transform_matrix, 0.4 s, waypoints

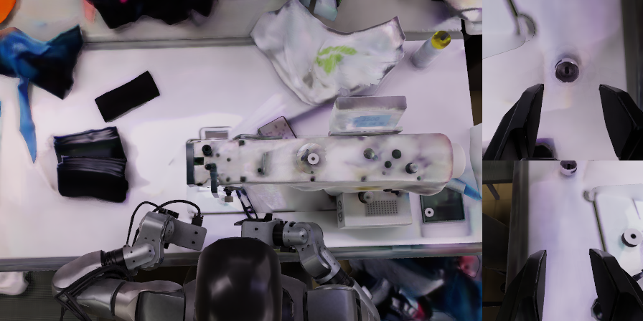R 123 13 53, 3 80 -60, 100 -5 -2, 32. L 132 171 49, -1 0 -100, -96 28 1, 45. Camera 125 8 1104, 15 0 -99, 0 -100 0
right matrix: 0.044 0.998 0.034 0.123 0.596 -0.053 0.801 0.013 0.802 -0.015 -0.597 0.053; gripper: 0.032
left matrix: -0.276 -0.961 -0.012 0.132 -0.961 0.276 -0.001 0.171 0.004 0.012 -1.000 0.049; gripper: 0.045

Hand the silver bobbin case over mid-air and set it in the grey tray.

right matrix: 0.044 0.999 0.032 0.123 0.596 -0.052 0.801 0.013 0.801 -0.017 -0.598 0.052; gripper: 0.031
left matrix: -0.273 -0.962 -0.009 0.134 -0.962 0.273 -0.002 0.168 0.005 0.008 -1.000 0.024
